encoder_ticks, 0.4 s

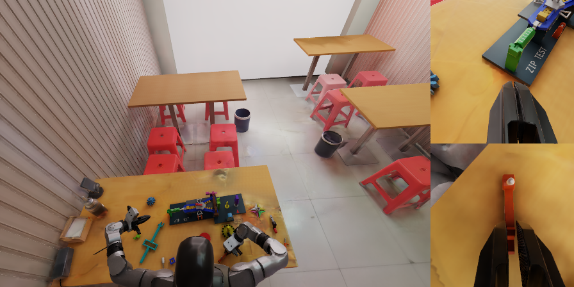R joints -39 -68 59 -7 18 -18 68, 136 -105 21, -41 57 -72, 81 59 1, 7. L joints -39 81 -35 45 -61 -1 -80, 306 288 131, 50 -71 -50, -78 -62 10, 0. Camera -74 -67 1085, 67 -2 -74, -6 -100 -3
1607,1270,2721,1971,2253,1847,2819,7,1603,2967,1644,2556,1359,2042,1142,0

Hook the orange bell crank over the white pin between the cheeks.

1595,1236,2712,1924,2288,1879,2827,0,1603,2967,1644,2556,1359,2042,1142,0
